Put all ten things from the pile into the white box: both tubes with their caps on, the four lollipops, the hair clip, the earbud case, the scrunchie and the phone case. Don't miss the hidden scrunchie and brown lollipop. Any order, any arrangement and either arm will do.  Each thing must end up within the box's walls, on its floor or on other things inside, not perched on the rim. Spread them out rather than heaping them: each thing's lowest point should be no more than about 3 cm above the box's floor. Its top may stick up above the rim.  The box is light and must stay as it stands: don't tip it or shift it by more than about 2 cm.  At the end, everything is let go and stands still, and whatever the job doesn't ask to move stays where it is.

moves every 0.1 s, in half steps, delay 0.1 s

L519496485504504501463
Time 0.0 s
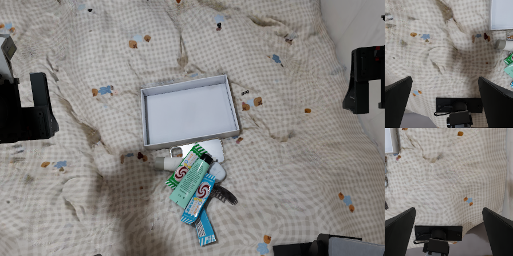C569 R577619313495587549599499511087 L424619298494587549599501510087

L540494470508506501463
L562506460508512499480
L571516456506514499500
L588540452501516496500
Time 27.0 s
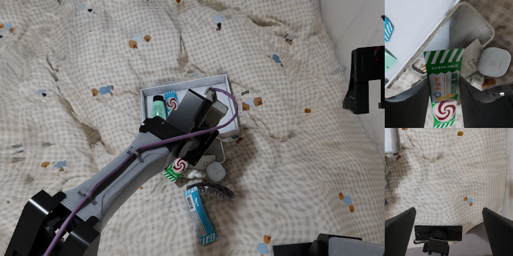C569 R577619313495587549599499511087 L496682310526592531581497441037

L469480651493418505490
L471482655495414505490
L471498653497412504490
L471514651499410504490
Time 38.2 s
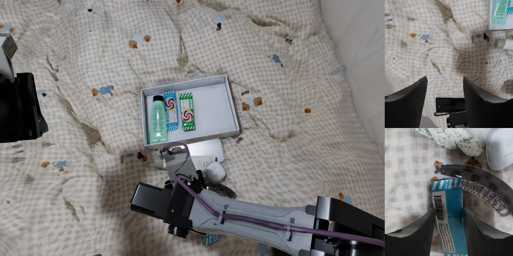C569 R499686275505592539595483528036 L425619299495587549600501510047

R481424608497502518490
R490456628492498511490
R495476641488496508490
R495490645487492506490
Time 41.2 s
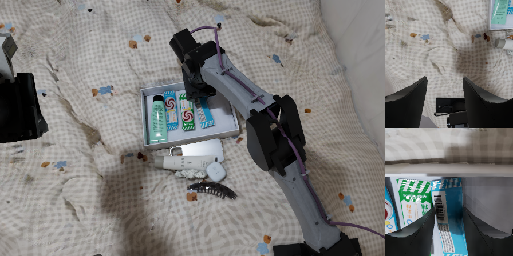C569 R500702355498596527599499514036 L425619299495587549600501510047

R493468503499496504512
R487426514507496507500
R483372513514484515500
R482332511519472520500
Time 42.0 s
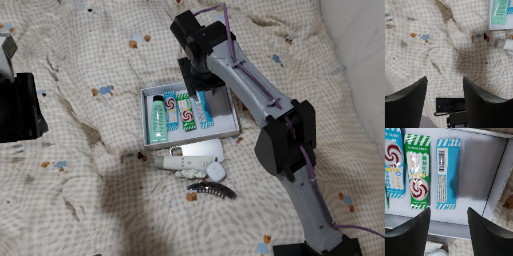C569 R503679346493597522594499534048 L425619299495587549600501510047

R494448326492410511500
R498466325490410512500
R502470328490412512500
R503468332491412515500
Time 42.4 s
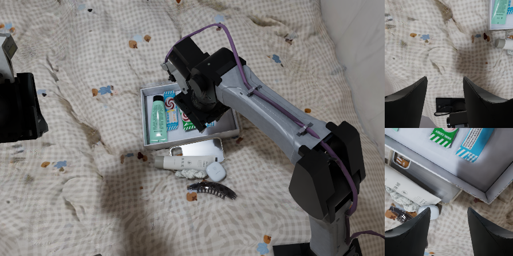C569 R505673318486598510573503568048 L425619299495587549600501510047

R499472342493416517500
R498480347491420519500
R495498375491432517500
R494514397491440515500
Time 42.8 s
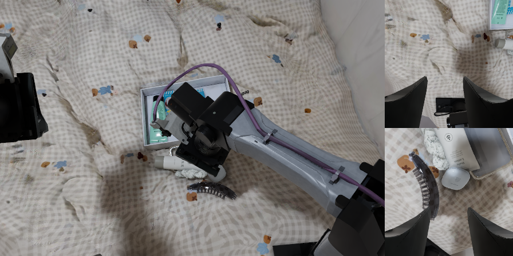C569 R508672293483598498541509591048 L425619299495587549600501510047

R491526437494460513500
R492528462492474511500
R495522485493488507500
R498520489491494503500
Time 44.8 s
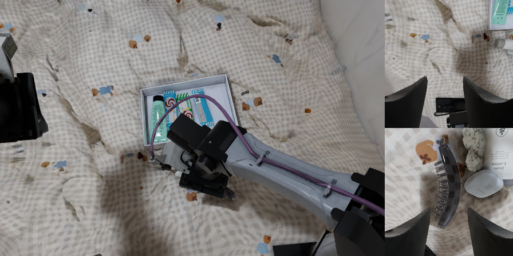C569 R510681283484598491524513596048 L425619299495587549600501510047

R500500478497494508500
R497494481498496510500
R495494485498496510500
R490494488498496510500
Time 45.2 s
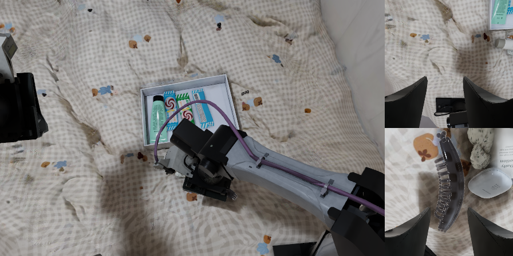C569 R512684282486599490524513596048 L425619299495587549600501510047

R488498490498496510500
R488500488498496510500
R490504488498496510500
R490506488497496508500
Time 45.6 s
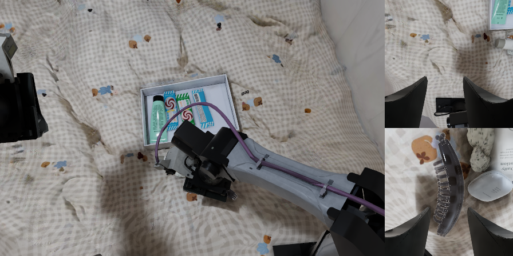C569 R512686282485598491524513596048 L425619299495587549600501510047

R490506488497496508500
R490502488497496508500
R492506486495496505500
R495512485495496505500
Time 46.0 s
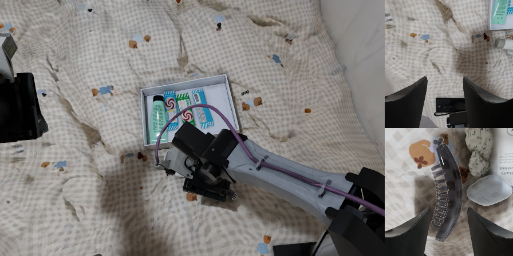C569 R511687282484598492524512596048 L425619299495587549600501510047

R500500500500500500500
R500500500500500500500
R498498500
R496498497
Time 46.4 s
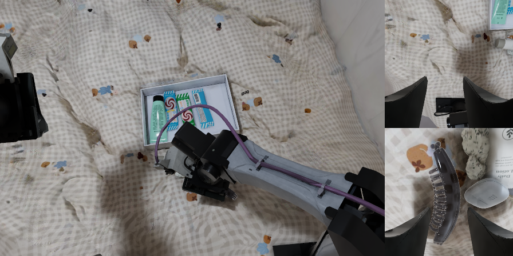C569 R511688283483598494524510597048 L425619299495587549600501510047

R497498495
R497498495
R497496495
R497496495
R489498496493500505500
R483498495489500506500
R475498494484498507500
R500500500500500500500
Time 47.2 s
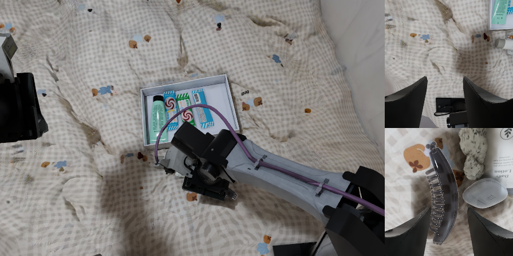C569 R510688284484598493524511596048 L425619299495587549600501510047

R500500500500500500500
R504498499
R503498496
R503506496500500500460
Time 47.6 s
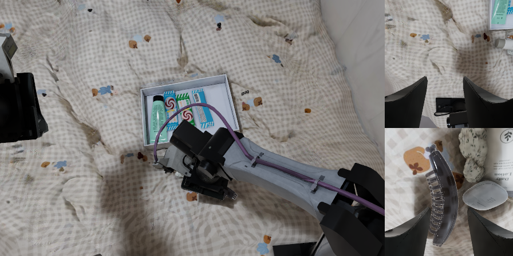C569 R510689284484598492525512596048 L425619299495587549600501510047

R503514496500500500460
R503514496498500500470
R505514497498500500470
R505512495498500500470
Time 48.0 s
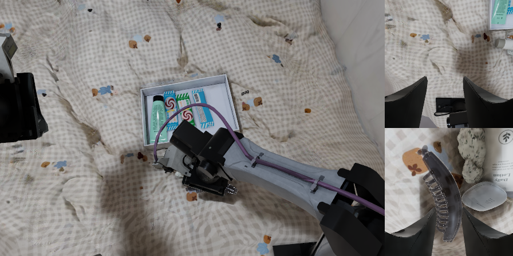C569 R510689284484598493525511596032 L425619299495587549600501510047

R505512495
R507512495
R507512493
R507512493
R507512493
R498478502502500502490
R488446508506500509490
R481432527502492511490
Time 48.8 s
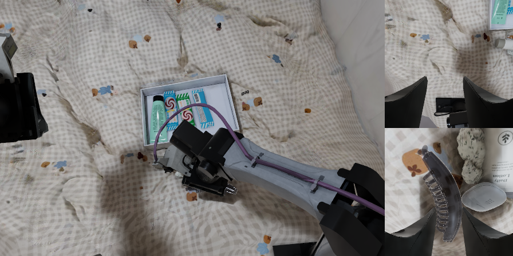C569 R510689284484598493525511596032 L425619299495587549600501510047

R470420545502486514490
R450426589502474521490
R440446611498462522490
R437472629496452524490
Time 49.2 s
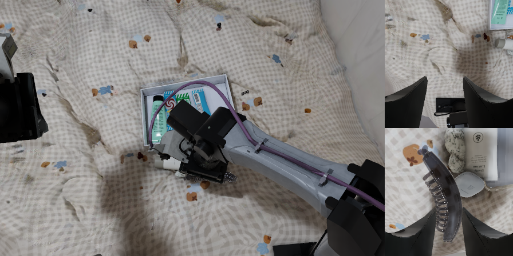C569 R508678292484598491521512597032 L425619299495587549600501510047

R434484635497446526490
R432502634499444530490
R430518632499442530490
R441548605499452528490
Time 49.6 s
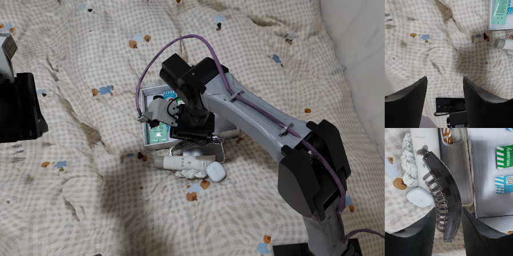C569 R500679315481597484500517599032 L425619299495587549600501510047

R449572582500460524490
R468578541497472518490
R479576517496482513490
R485554503498488512490
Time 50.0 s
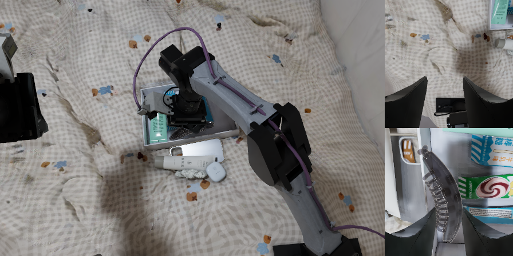C569 R495693326478595478484518597032 L425619299495587549600501510047

R493544493494492509490
R495536493495494507490
R495532493495496507490
R495528493495496505490
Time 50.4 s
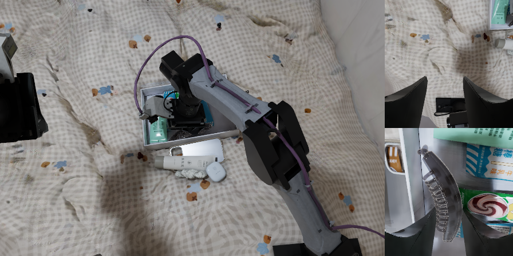C569 R494698327477595479481517597032 L425619299495587549600501510047

R494528491495496503490
R494528491495496503490
R495526491495496503490
R495526493495498503490
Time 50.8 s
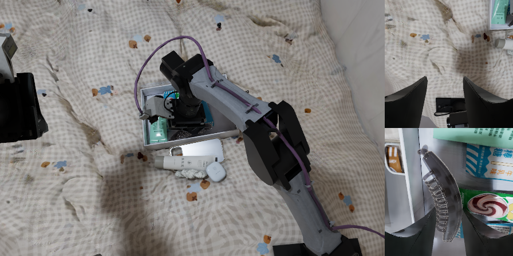C569 R494698327477595479481517597032 L425619299495587549600501510047

R495526493495498503490
R495526493495496503490
R495526493495496503490
R495526493495496503490
R495526493495498503490
R495516493495498503514
R495506493495496503511
R493480503497496506509
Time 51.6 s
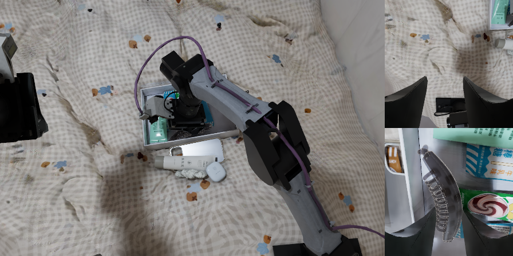C569 R495698327477595478481518597037 L425619299495587549600501510047

R490454521503496507500
R490400523510508510500
R494358525520522514500
R508362489517544509500
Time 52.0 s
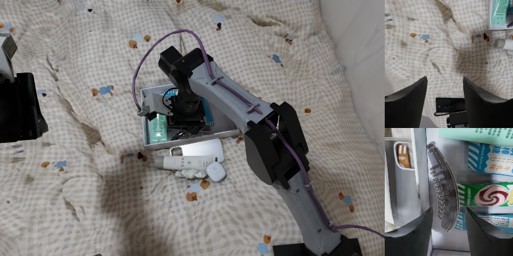C569 R495693326478595477483519597042 L425619299495587549600501510047

R515362460517560507500
R531392428513572504500
R540428412508580501500
R544460400504582501500
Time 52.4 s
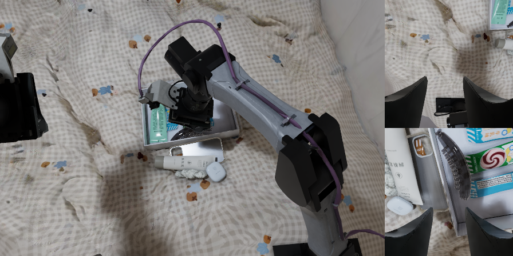C569 R499676321472596494511510599042 L425619299495587549600501510047

R546474400502586500500
R547482405504588501500
R545486408506588501500
R536502423506582501500
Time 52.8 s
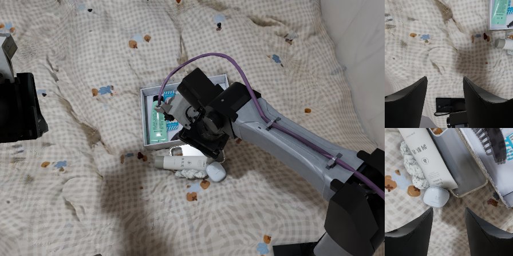C569 R507675304474596507549507587042 L425619299495587549600501510047

R529518440508576503500
R518530469506554501500
R511534486502534498500
R503526496498516500500
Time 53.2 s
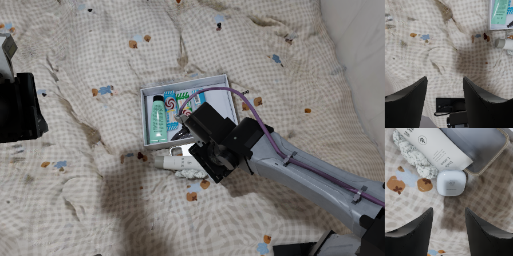C569 R512680294480596517574504567042 L425619299495587549600501510047

R503524496494506497500
R503518496
R500512498
hold
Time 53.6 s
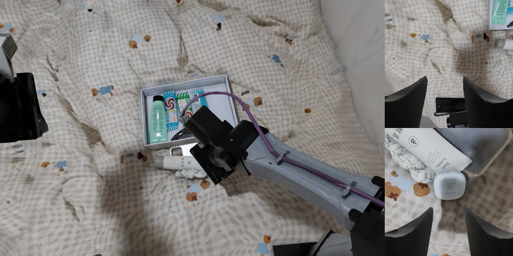C569 R513683294482597516577504563042 L425619299495587549600501510047

hold
hold
R498506498500500502521
R501512496500500502521
R501516494500500502512
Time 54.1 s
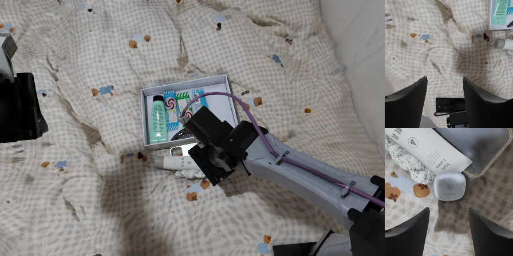C569 R513684294482597516577504563056 L425619299495587549600501510047

R503516494
R503514494
R501514496
R498514498
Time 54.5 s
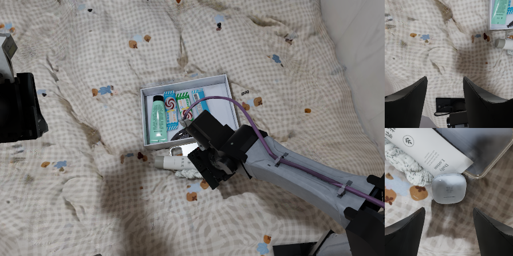C569 R513687293482597516577504563063 L425619299495587549600501510047

R498516498
R498518498
R500518498
R498516498
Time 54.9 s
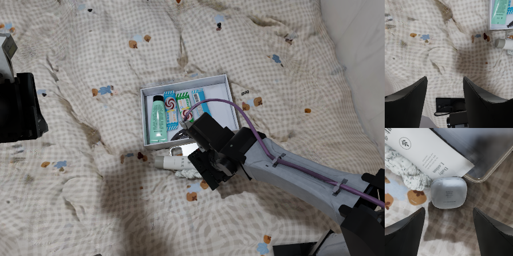C569 R513690293482597516577504563063 L425619299495587549600501510047

R499516496
R498518498
R500518498
R501520496
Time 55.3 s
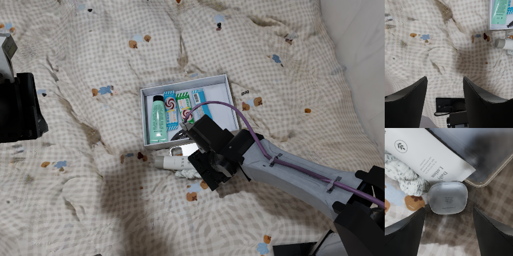C569 R513692293481597517578504563063 L425619299495587549600501510047

R503524494
R500500500500500500500
R500500500500500500500
hold
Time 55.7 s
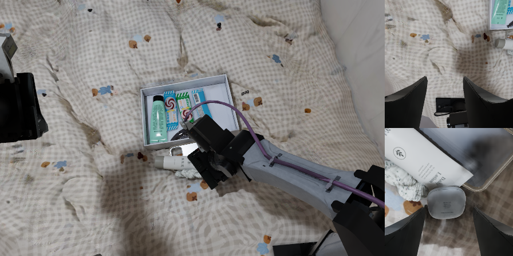C569 R513693295481596519578503563063 L425619299495587549600501510047

hold
R498500498498500500460
R498500498498500500460
R498500498500500500460
R498500498500500500460
